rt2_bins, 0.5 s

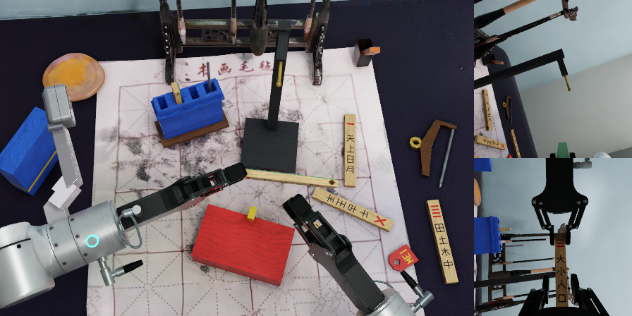R 365 -31 211, 79 56 25, -24 -9 97, 28. L 405 40 230, 35 -94 -1, -25 -10 96, 18. Camera 164 52 808, 41 -3 -91, -6 -100 0

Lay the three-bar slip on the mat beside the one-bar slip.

0 140 135 131 128 127 129 152 128 128 128 128 128 128 255
